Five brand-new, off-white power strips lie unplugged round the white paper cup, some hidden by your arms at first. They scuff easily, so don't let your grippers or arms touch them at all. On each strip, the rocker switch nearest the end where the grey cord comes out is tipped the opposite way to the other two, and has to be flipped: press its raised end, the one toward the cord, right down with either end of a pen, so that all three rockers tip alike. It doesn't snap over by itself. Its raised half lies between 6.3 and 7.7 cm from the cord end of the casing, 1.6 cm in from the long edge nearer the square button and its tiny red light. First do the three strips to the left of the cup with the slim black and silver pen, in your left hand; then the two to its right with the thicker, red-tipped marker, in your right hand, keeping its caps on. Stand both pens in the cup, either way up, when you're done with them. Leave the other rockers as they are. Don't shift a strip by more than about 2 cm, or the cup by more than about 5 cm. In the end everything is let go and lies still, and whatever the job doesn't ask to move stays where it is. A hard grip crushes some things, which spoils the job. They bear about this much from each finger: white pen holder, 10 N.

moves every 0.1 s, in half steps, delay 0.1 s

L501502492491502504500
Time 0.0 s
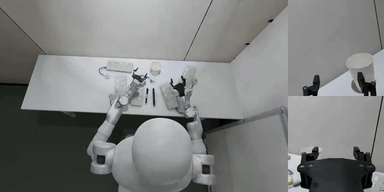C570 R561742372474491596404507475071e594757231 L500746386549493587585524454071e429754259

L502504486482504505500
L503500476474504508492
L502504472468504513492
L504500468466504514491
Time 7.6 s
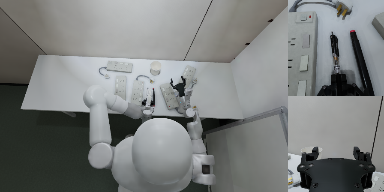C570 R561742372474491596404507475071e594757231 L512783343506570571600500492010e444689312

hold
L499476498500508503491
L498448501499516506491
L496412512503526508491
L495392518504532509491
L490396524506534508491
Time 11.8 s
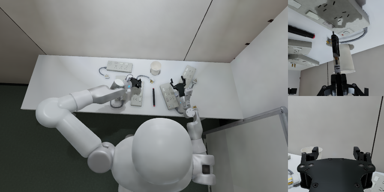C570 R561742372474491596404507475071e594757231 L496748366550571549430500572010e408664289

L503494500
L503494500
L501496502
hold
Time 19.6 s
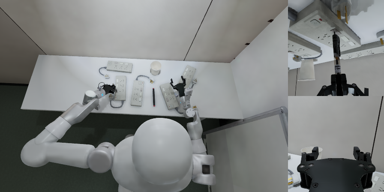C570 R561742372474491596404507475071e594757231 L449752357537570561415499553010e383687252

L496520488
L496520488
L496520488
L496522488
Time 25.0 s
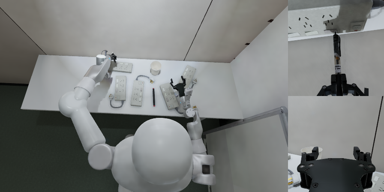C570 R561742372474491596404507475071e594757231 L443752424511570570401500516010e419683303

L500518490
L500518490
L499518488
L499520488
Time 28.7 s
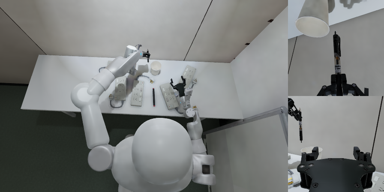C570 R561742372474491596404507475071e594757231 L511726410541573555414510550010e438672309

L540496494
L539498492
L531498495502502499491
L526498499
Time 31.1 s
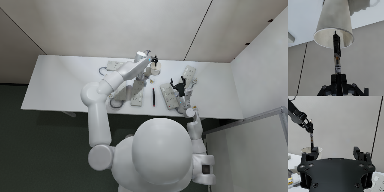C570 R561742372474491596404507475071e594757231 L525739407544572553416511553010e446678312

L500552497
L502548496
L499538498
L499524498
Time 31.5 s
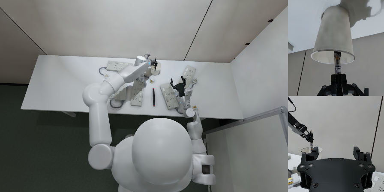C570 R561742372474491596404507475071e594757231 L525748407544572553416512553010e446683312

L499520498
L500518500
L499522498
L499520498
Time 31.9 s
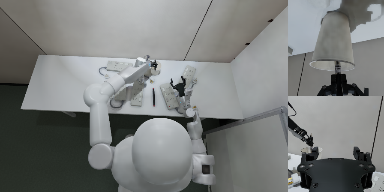C570 R561742372474491596404507475071e594757231 L525752407544572553416512553010e447684312

L499518498
L500512500
L500512500
L500514500
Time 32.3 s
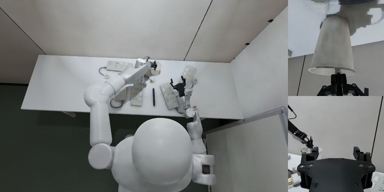C570 R561742372474491596404507475071e594757231 L525754407544573553416512553010e447686313

L499512498498500501514
L499506498500500500513
L500502500500500500511
hold
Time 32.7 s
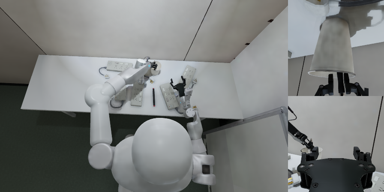C570 R561742372474491596404507475071e594757231 L525756407544572553416512553020e447686313

hold
hold
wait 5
R492502496490498497500 L487480482
R484506491481496497500 L474462467500504500500
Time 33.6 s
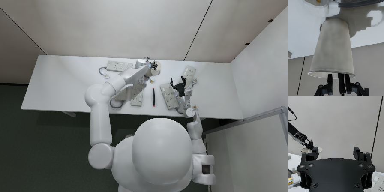C570 R561743372474493596404507474071e594756231 L524756406543573553416511553022e446686312

R479500488479494495494 L467446460501508502500
R478500486478494493494 L466446455501512502500
R476500487478494493500 L466448451501514502500
R484498491485496496500 L474464470501508502500
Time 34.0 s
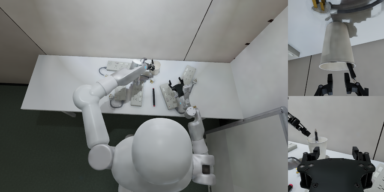C570 R557745370470510595405506470066e596756231 L518748397546574549420511559022e435680309

R484498491485498496500 L477468467502510503512
R482504488481498494500 L472466453502516503512
R475500486478496493500 L462458449502518503509
R483498493485496496500 L474470467502512503500
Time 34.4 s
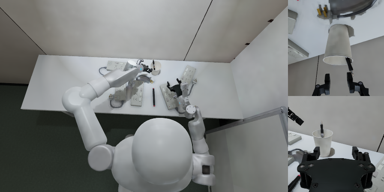C570 R553746367469524592406505467065e597755234 L513742389549575545425509566033e425675305

R483496493488496496493 L476472466502514503513
R478506486481496494493 L471470452502520503512
R472502485478496493495 L460462447502522503508
R480496492488498496500 L475472464502514503500
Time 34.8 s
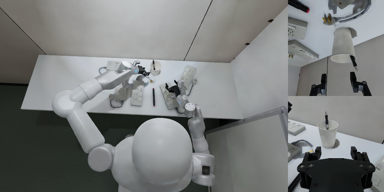C570 R550748365469538587407504464060e596755239 L507736380552575540434506575045e417671300

R479498491487498495500 L476474466502516503513
R474510484477498492500 L472472449503524505513
R470502485477496494500 L462466446503524505509
R467506481477498494493e542464561 L464468445503524505515
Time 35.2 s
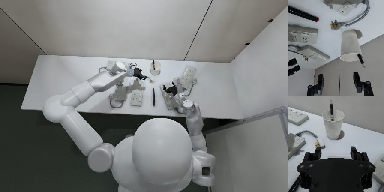C570 R546750362470552580407503463059e594754247 L501732371555577532446503584057e410668293

R468512479474500491493 L464468445505526504513e460498460
R474520477472500485495e578428577 L467472450504524502509e465502464
R464530466466502482495e540440585 L483482473503512500500
R457538457459506480500e498456584 L498490494
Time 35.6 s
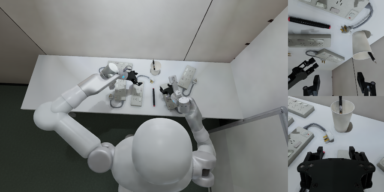C570 R539751358470563571408500462053e600748257 L494727360558578524460501592070e403667286

R466530465470504485500e494466565 L502496499
R461534462476510487500e503462557
R459538463485516493500
R457544459487516495500
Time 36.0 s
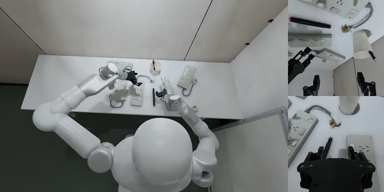C570 R531758351480578559405499469050e602739269 L494726360558578524461500592071e403667286

R480526478493510493500e541400562
R492520486505512494493e518436539
R487528482509518499493
R482532474507514500495
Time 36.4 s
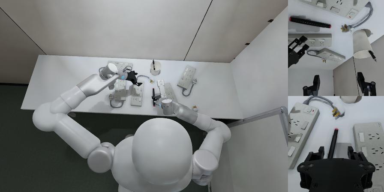C570 R526765346488580559402499480046e608724280 L494726360558578525461500592071e403667286

R486522480507512500500
R491514487504506499500e495452531
R494510492506506498500e492454530
R495510493509508499500
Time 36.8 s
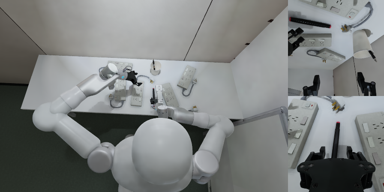C570 R524769342492577563401499489044e607716285 L494726360558578525461500592071e403667286

R495512489509508499500
R496512491507508500500e479450532
R495510493506506498500
R495510493509506499500
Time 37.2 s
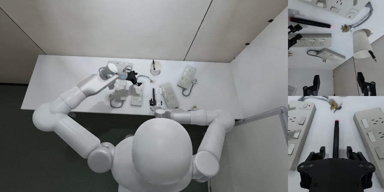C570 R523771341496573568400499495044e604708291 L494726360558578525461500592071e403667286

R498510494507506500500e465450530
R500506497
hold
hold
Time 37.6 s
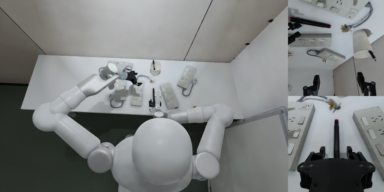C570 R523773340499571571400500498044e599700295 L494726360558578525461500592071e403667286

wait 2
R500504503
R499508508
R499508508e485476510
R500512507e482470513
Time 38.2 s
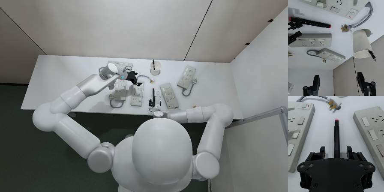C570 R522774340498571570400499498044e599700296 L494726360558578525461500592071e403667286

R502508510
R503510505
R500510503e484480509
R500514503e478474510
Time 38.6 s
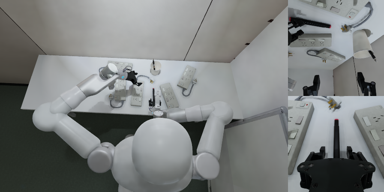C570 R522776342498571570400499498044e596697297 L494726360558578525461500592071e403667286

R502508506
R502510503
R500514500
R500512500e480480509
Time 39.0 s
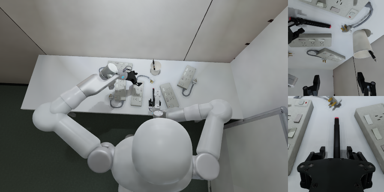C570 R522778342499571571400500498044e594694298 L494726360558578525461500592071e403667286

R500514500e475474510
R501508504
R503510500
R502512499
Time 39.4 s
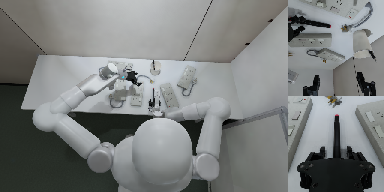C570 R522780342498571571400500498044e591691300 L494726360558578525461500592071e403667286

R500514500e482492505
R499512498e480488507
R501506502
R502510499
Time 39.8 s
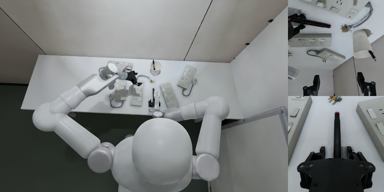C570 R522782342498571571400500498044e588690300 L494726360558578525461500592071e403667286

R500512500
R499512498
R500512497
R500500500
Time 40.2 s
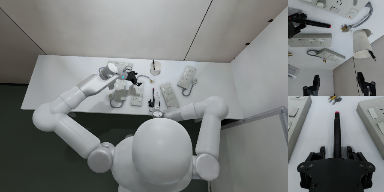C570 R522783343498570571400499498044e588691301 L494726360558578525461500592071e403667286

R500500500500500500500
R500498500
hold
hold
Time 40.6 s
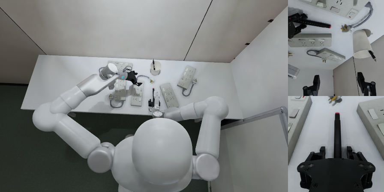C570 R522783343498570572400499498043e588691301 L494726360558578525461500592071e403667286

hold
R500502497500500500460
R500502497500500500460
R502502499500500500469
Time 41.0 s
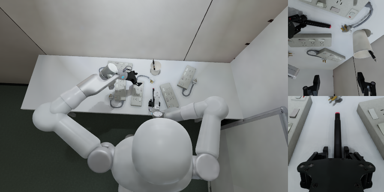C570 R522783343498570572400499498024e588690301 L494726360558578525461500592071e403667286

R500502500500500500485
R500474500500492497485
R502448499499484496485
R507420503500474493490
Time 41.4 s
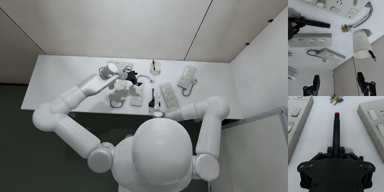C570 R522781343496570571400501494016e590688300 L494726360558578525461500592071e403667286

R510408503501468492490
R518410505503466490490
R521422502503466490490
R528436502505466489490e576458444
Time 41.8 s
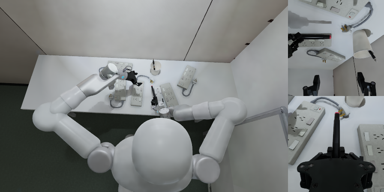C570 R524765342485571568405507471015e601673293 L494726360558578525461500592071e403667286

R530444501506466491490e578474438
R533456499503466493490
R536460499504466492490
R542468500504468492490
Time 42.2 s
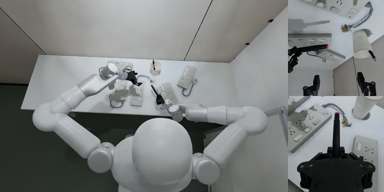C570 R530755341471571564416514447015e615667281 L494726360558578525461500592071e403667286

R542472497503466490490e566512430
R546478499506468491490e567530429
R544482501505470494490
R542490497503470493490
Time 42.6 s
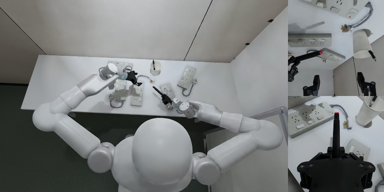C570 R537751341462571559432521430015e626668269 L494726360558578525461500592071e403667286

R542492500504474495490e535528449
R536494502504480495490e531536457
R518496502502492499490
R511496502502494499490
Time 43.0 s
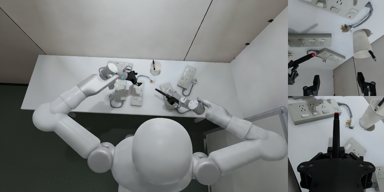C570 R544749339454572552448525418015e633672259 L494726360558578525461500592071e403667286

R514498500502490499490
R518498502502490499490e512522479
R518500502502490499490e512524482
R516500501502490499490
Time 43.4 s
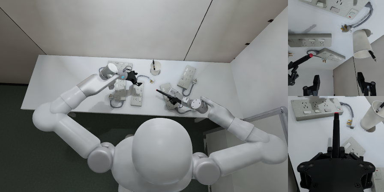C570 R547749339451572549455527415015e635674256 L494726360558578525461500592071e403667286

R516498501503490498490
R511498502502494499490
R507498503525466480490
R502498503547436460490e502506496
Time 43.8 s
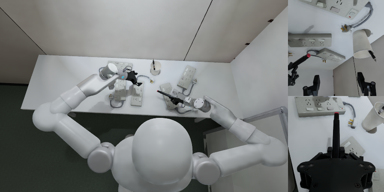C570 R549749339449572546460528413015e636676254 L494726360558578525461500592071e403667286

R500500497552426452490e503508498
R499500498552426452490
R500500500553428453490
R501500502552428452490
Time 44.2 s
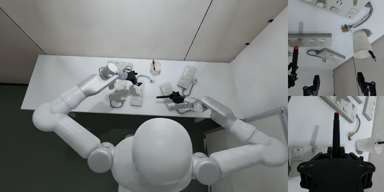C570 R550749339448572547520563425015e636676253 L494726360558578525461500592071e403667286

R501500502552426452490e502510499
R501498502553426450490e503516498
R503500500553428453490
R497498500553426453490
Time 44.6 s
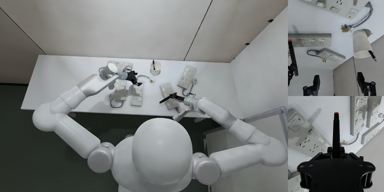C570 R550750339449572547573565479015e636677253 L494726360558578525461500592071e403667286

R500498500552426452490
R500498500552426452490
R501498502552426452490e502510499
R500500500552426452490e503512498
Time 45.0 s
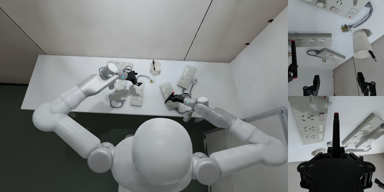C570 R550749339449572547581524553015e636676254 L494726360558578525461500592071e403667286

R498500501530458474490
R499500498507490495490
hold
hold
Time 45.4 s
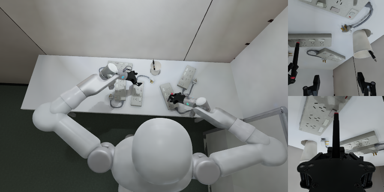C570 R550749339448572546567500574015e636677254 L494726360558578525461500592071e403667286

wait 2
R501504502
R501508502
R503512500
R503514500
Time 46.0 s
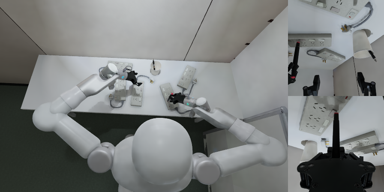C570 R550750340448572547567501574015e636677254 L494726360558578525461500592071e403667286

R503514500
R503516498
R503512498
R503510498
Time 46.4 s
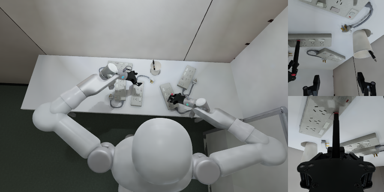C570 R550752340448571547567500574015e636678254 L494726360558578525461500592071e403667286

R505512497
R507512495
R505514494
R507516493
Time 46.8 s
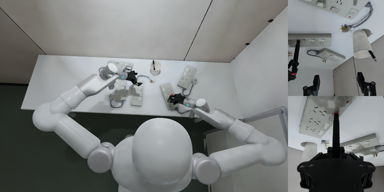C570 R550753340448571547567500574015e636678254 L494726360558578525461500592071e403667286

R500500500500500500490
hold
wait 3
R508480511500504500490
R515458521500510500490
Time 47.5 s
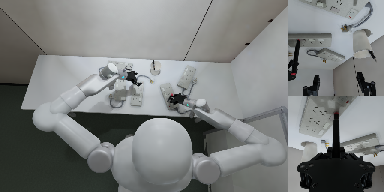C570 R551753340448571547567501574015e636678253 L494726360558578525461500592071e403667286

R527452545503516500490
R536462558503522500490
R539470563502524499490
R538478561502522499490
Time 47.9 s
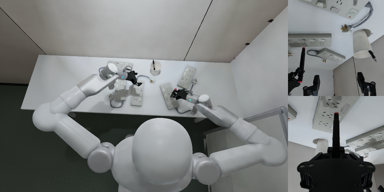C570 R557746348454571553576501565015e636677254 L494726360558578525461500592071e403667286

R540486565502524499490
R540492565502524499490
R538496564502522499490
R540498565500524500490e489508530
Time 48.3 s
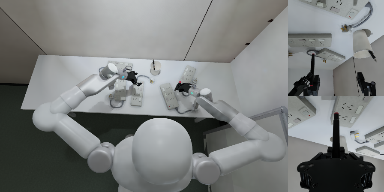C570 R565743360464571560586500551015e634675259 L494726360558578525461500592071e403667286

R540500565500524500490e487510531
R539504563500522500490
R539506563502522499490
R539506558502520499490
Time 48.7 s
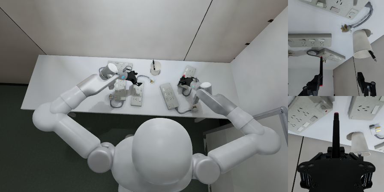C570 R573744373475572565593500536015e631676265 L494726360558578525461500592071e403667286

R524504537500512500490
R519506531500508500490
R516508530500508500490
R518508529500508500490
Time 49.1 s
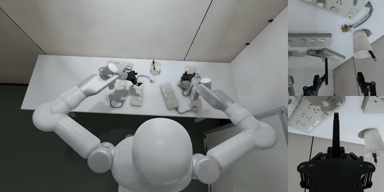C570 R578746381481572567596500528015e628676270 L494726360558578525461500592071e403667286

R514506524503506500490
R511504519503504500490
R508504514500504500490
R508502514
